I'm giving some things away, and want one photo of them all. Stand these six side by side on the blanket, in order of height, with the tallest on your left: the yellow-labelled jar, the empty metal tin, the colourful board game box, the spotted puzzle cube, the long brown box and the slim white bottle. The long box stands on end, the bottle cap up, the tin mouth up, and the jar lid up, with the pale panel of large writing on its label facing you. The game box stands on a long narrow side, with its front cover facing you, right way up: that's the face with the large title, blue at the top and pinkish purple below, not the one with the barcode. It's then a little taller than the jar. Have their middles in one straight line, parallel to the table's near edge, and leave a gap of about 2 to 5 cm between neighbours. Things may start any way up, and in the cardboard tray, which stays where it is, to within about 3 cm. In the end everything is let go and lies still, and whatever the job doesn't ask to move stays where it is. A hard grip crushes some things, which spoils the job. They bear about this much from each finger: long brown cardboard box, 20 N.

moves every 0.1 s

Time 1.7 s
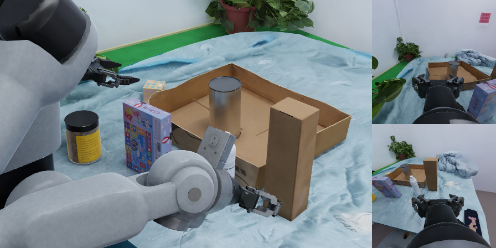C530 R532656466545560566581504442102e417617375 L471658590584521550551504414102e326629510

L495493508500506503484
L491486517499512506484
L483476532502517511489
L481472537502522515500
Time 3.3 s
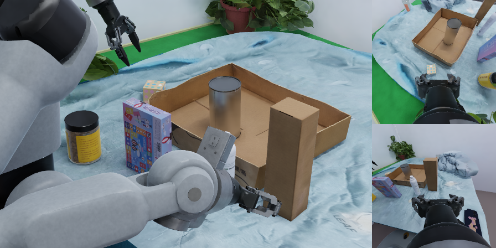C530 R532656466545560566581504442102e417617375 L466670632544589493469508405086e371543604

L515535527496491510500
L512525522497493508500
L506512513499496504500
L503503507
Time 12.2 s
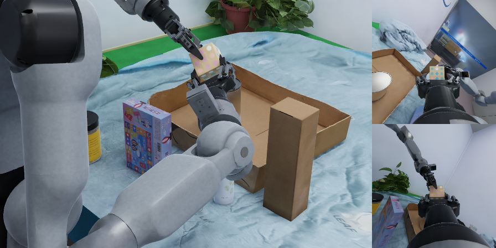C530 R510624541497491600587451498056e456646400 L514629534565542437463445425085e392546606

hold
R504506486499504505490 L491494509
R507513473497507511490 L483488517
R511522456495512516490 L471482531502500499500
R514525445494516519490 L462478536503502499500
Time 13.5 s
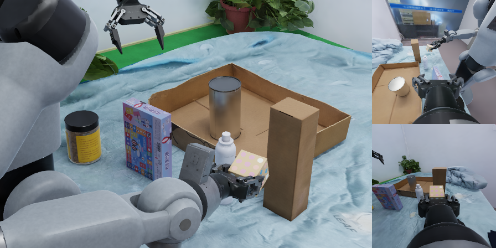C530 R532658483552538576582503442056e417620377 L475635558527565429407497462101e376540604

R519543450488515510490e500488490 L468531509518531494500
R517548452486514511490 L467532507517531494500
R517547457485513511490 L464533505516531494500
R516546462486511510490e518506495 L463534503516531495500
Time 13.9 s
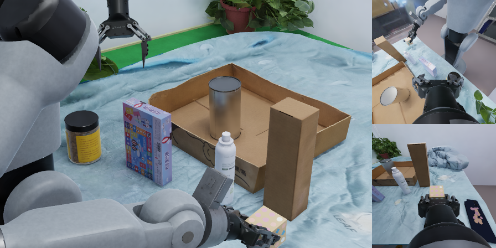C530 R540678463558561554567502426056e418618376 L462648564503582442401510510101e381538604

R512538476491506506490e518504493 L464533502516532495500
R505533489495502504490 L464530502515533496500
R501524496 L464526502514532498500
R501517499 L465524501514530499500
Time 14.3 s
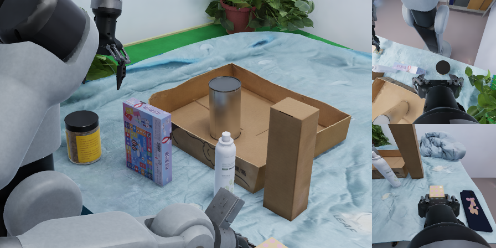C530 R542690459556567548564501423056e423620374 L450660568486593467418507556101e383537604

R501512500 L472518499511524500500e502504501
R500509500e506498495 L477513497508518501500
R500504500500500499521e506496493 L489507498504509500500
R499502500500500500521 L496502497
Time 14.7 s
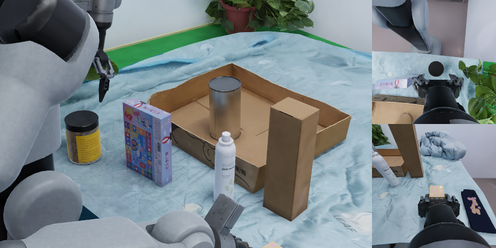C530 R543692459557567548564500423064e425620373 L443664568480596479431501573101e384538604

R499502499500500501518
R500501499500500500506
hold
hold
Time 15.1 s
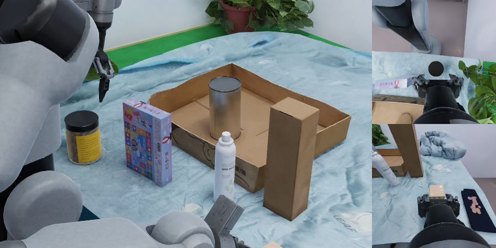C530 R543693459557567548564501423075e424619373 L443664568480596480431501573101e384538604

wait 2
R491492493 L497514496
R483482487 L494527491
R474470480 L490537488
R468461476500499500500 L490541489
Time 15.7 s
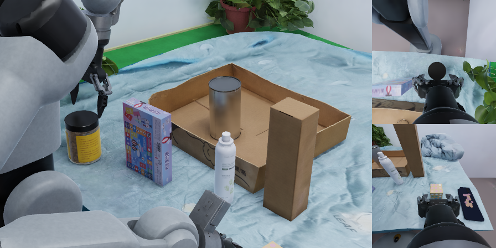C530 R534685452557567548564501423075e418610369 L441676565480596480431501573101e387543605

R473460491498490498527e488450478 L491535492
R482460509497482496527e510459474 L494526495
R489456529496472493518 L497518497
R492453540495466491505 L497514498
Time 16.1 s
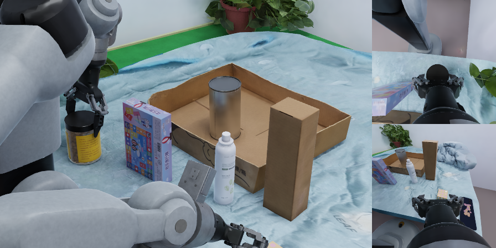C530 R526668458544566561584493447101e423594360 L439686563480596479431501573101e392549607

R494450547496464489500 L499507499500500500460
R494449549498464487500 L499503500500500500460
R495451550499465486500 L500501501500500500460
R496451551499465486500 L500500501500500500460
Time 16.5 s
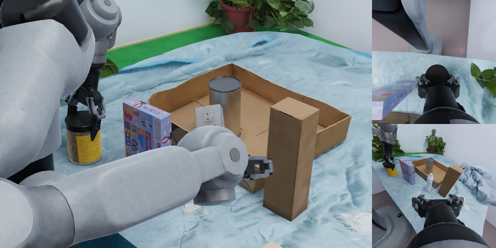C530 R521649477519563575597476496101e451589353 L438688563480596479431501573084e392549607

R497452551499464486500 L500495500500500500460
R499454551499464487500 L500490500500500500460
R500455550499465487500 L501479500
R501455549499465486500 L501471500
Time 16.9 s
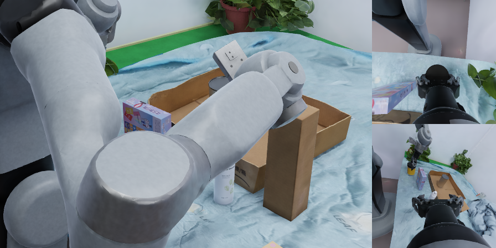C530 R519631496489563577580460544101e489580358 L438682563479596479431501573084e390547606

R499457547499467485500 L502474500
R498459545499469484500 L502479499
R497467535499476487500 L501488499
R499474527500483490500 L502495499
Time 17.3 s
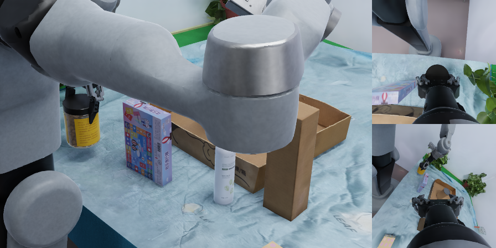C530 R517616511472568568547448571101e516559374 L438676563480596480431501573084e386543606

R499487513500491495500 L501498499
R501495504 L501498499
L501498499
L501498500
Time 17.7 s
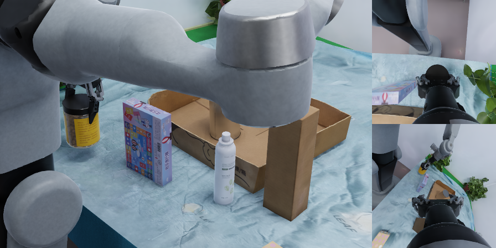C530 R518614513471569567542446573101e519555378 L438676563480596479431501573084e386543605

hold
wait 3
L511493506503502496490
L521485513506505493490
L535476521511508488490
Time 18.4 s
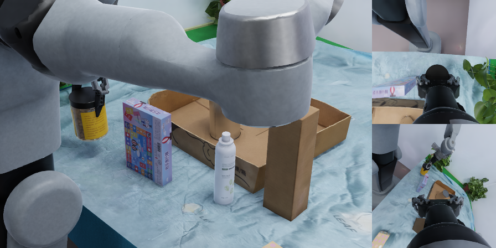C530 R518614513471569567542446573101e519555378 L445671567486598486435501576084e385541605

L544471526514509485490
L550465522514512484490
L551464518514514484490
L552463503514519487490
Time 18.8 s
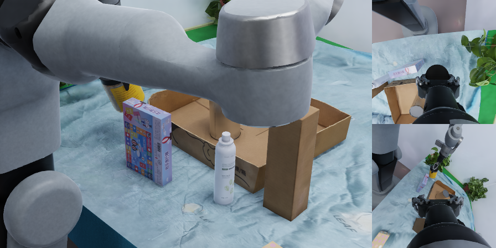C530 R518614513471569567542446573101e519555378 L467655576508599507450498587084e386534602

L551462490514523490490
L550462478514527490490
L547464473514528490490
L543467464514530490490
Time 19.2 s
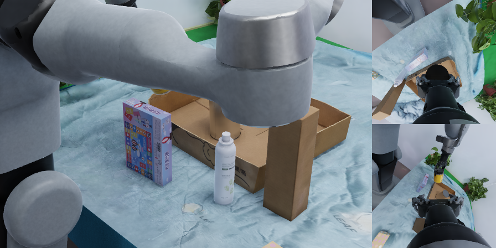C530 R518614513471569567542446573101e519555378 L488639565529594521485483597084e397525597

L542468460515530489490
L538471455515530490490
L537473452516531491490e533477476
L534483452517527496490e545474465
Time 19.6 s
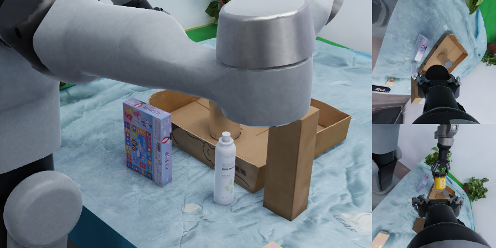C530 R518614513471569567542446573101e519555378 L504627545550583523524461589084e411518589

L531491454518523500490
L527495463515518501490
L523496473511513501490
L513497487506507500490
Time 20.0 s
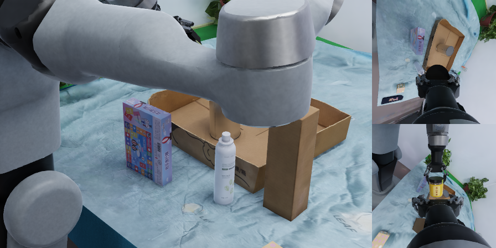C530 R518614513471569567542446573101e519555378 L513626529554580526544446572084e427512575

L506497496
L502499500
L502499500
L502499501
L502499501
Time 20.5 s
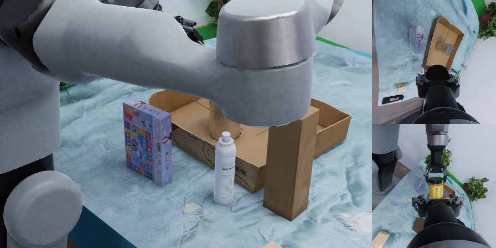C530 R518614513471569567542446573101e519555379 L513625529555579526545445571084e428512574

hold
hold
R494510512
R487520523
R481532528
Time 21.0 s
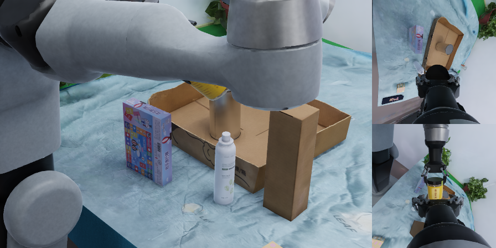C530 R515618520472568568542445572101e523552384 L514625529555579526545445571084e428512574

R480536531
R483532525
R487525518
R493517513
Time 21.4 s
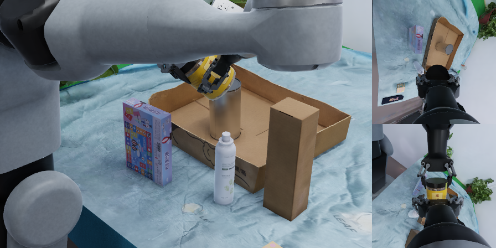C530 R509629530471568567542446573101e530549395 L514625529555579526545445571084e428512574

R495513509
R498507505500500500460
R499503501500500500460
R501501500500501500460
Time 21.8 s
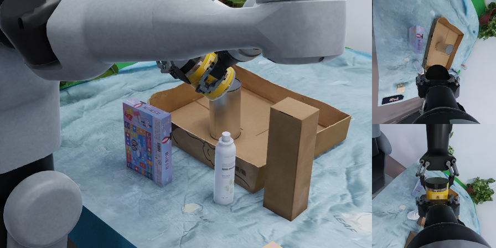C530 R508631532471568567542446573084e531549399 L514625529555579526545445571084e428512574

R500501500500500500460
R500502500500500500460 L500500500500500500520
R500502499500500500460 L500500500500500500520
L500500499500500500517
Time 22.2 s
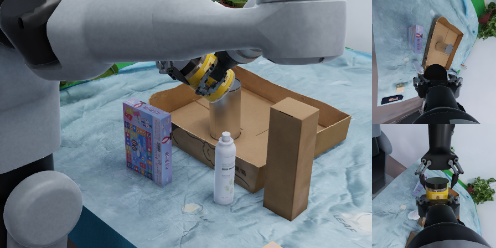C530 R508632532471569567542447573084e531549399 L514625529555579526545445571098e428512574

R500498501 L499501499500500500506
R501498501
R501498501 L498501499
L498501499
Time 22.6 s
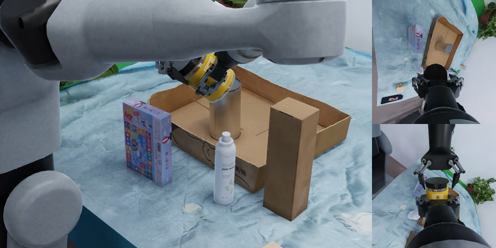C530 R508632532471568567542447573084e531549399 L514625529556579526544445571102e428512574

hold
hold
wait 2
L492489497
L484478493
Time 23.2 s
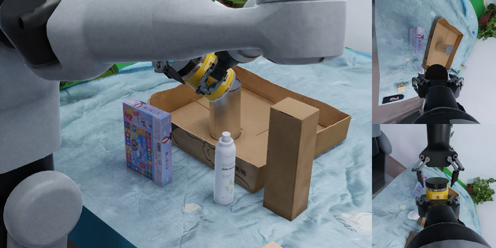C530 R508632532471568567542446573084e531549398 L511622528555579527545445571102e425509574

L477465489
L471459487
R498504488502506505490 L476465490498498499500e460471488
R497507477504512509490 L481474494496496498500e465477488
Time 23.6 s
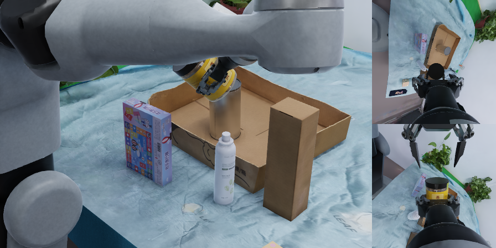C530 R509632530472565570548446569084e528552392 L501608524555580526543447573102e412500571

R493515460506520515490 L489485504493492498500
R490517452509524518490 L494493509490490498500
R490522450509527518490 L494497516487489499500
R490521454510529516490 L491497521485489499500
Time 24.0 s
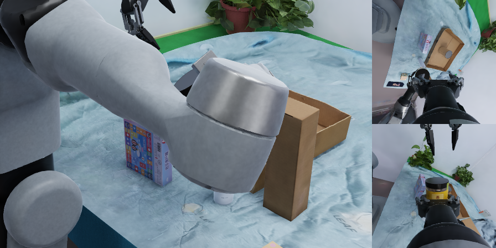C530 R508638513489550586579453538084e505568366 L498604529553582521530458586102e401500576

R493523456510530515490 L494498518485490500500e466512521
R495525458509530515490 L498501513486492501500e474509513
R504531459509530515490 L502498509493495500500
R510536460511529516490 L502499504
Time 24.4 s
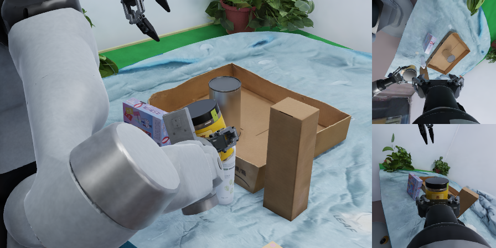C530 R510647497520536591594468492084e478576353 L497604534551585513522472593102e391503582

R518546462510529515490
R523551464509529514490
R522550472510530512490
R521550478509532511490e440565510 Le497493493
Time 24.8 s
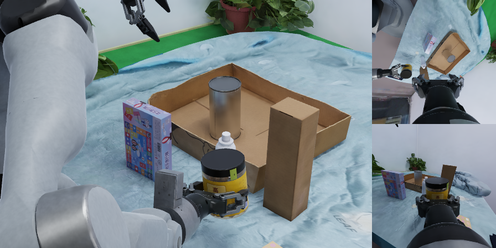C530 R522666484553530579584489448084e465590353 L497604534551585513522472593102e391503581

R515546487508529509490 Le496492491
R514543492507527506490
R507535497504516504490
R501529501502506502490
